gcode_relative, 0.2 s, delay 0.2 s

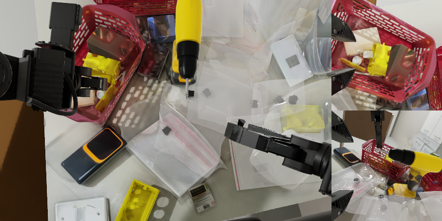R 302 -82 177, 53 70 -48, 10 -61 -79, 86. L 454 206 119, 33 -7 -94, -22 -98 0, 51. Camera 147 73 846, 30 -4 -95, -12 -99 0

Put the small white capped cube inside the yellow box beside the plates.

T1 G91 G1 X0.0 Y0.0 Z0.0 A0.0 B0.0 C0.0 S85.5
T2 G91 G1 X-0.1 Y-0.8 Z0.1 A0.0 B0.0 C0.0 S50.1
